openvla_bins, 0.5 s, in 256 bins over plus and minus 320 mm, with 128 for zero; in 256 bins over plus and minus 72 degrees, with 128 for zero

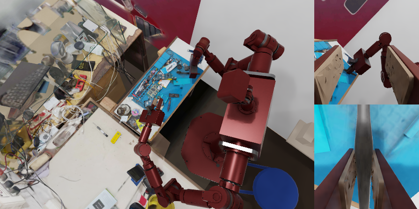R 239 -221 1551, 0 30 96, 7 -95 29, 11. L 5 -22 1217, 34 -90 28, 66 2 -75, 37. Camera 1438, 0 -30 -96

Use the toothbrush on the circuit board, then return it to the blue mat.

128 129 130 128 128 128 0 128 128 128 128 128 128 126
